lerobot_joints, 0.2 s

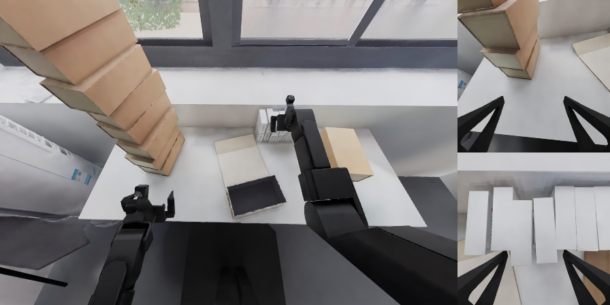R joints -22 6 5 -77 -6 -3 68, 648 -220 141, 50 -1 -86, 0 -100 1, 92. L joints -38 -8 6 119 1 1 -25, 342 274 148, 82 10 -56, 2 -99 -16, 99. Torso joints 12. Base. Camera 216 23 650, 50 0 -86, 0 -100 0
{"right_j1.pos": -22.4, "right_j2.pos": 5.8, "right_j3.pos": 5.3, "right_j4.pos": -76.5, "right_j5.pos": -6.3, "right_j6.pos": -3.4, "right_j7.pos": 68.3, "right_grip.pos": 92, "left_j1.pos": -38.4, "left_j2.pos": -7.9, "left_j3.pos": 5.6, "left_j4.pos": 118.7, "left_j5.pos": 0.9, "left_j6.pos": 1.5, "left_j7.pos": -25.5, "left_grip.pos": 99, "t1.pos": 12.0, "forward.pos": 0.0, "left.pos": 0.0, "turn_left.pos": 0.0}

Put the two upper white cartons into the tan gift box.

{"right_j1.pos": -22.6, "right_j2.pos": 5.8, "right_j3.pos": 5.3, "right_j4.pos": -76.2, "right_j5.pos": -6.5, "right_j6.pos": -3.4, "right_j7.pos": 68.4, "right_grip.pos": 86, "left_j1.pos": -38.4, "left_j2.pos": -7.9, "left_j3.pos": 5.6, "left_j4.pos": 118.7, "left_j5.pos": 0.9, "left_j6.pos": 1.5, "left_j7.pos": -25.5, "left_grip.pos": 99, "t1.pos": 12.0, "forward.pos": -0.1, "left.pos": -0.1, "turn_left.pos": 0.0}
